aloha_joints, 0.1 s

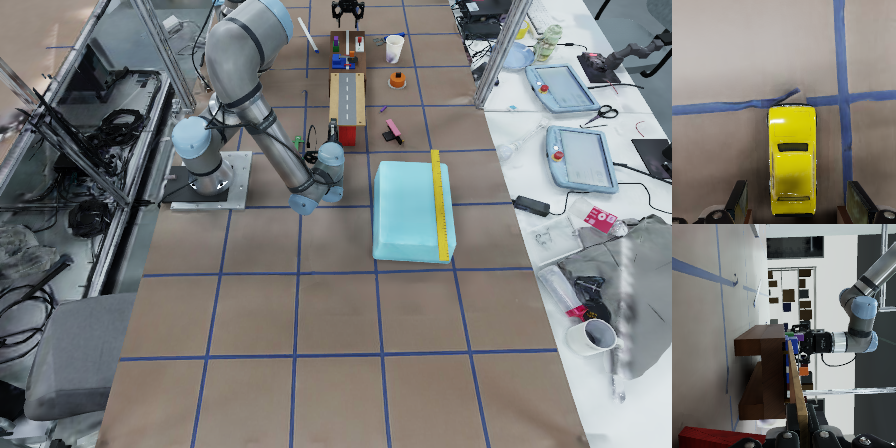R joints 60 -59 120 -62 -28 -271, 426 -188 95, 3 100 0, 0 0 100, 7. L joints -69 -100 -119 -49 90 -64, 494 426 80, 0 0 -100, 100 -7 0, 70. Camera 434 -1117 997, 0 49 -87, 100 -1 -1
[-1.197, -1.754, -2.078, -0.863, 1.572, -1.121, 0.80, 1.055, -1.029, 2.100, -1.076, -0.487, -4.734, 0.08]

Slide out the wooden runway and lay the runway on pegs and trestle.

[-1.197, -1.754, -2.078, -0.863, 1.572, -1.121, 0.80, 1.055, -1.013, 2.100, -1.094, -0.487, -4.734, 0.00]
